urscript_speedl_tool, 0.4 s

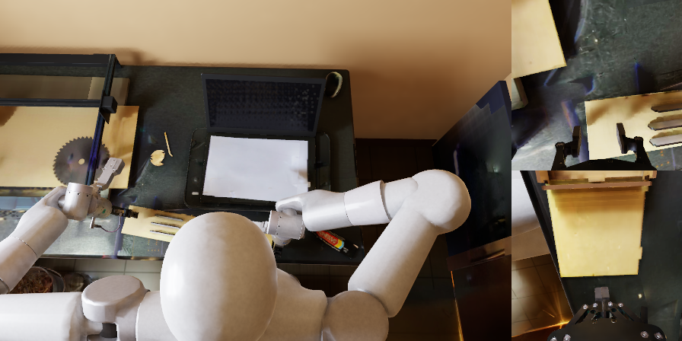R 70 1195 225, -3 100 0, 17 0 99, 0. L -399 1183 318, 16 98 14, 97 -13 -18, 45. Camera 1221, 0 93 36, 100 0 0

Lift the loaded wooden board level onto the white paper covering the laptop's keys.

speedl(in_tool([0.002, -0.004, 0.025, 0.00, 0.00, 0.00]), a=5) # right
rq_move(255) # right
speedl(in_tool([-0.010, 0.002, 0.022, -0.01, 0.01, 0.00]), a=5) # left
rq_move(89) # left
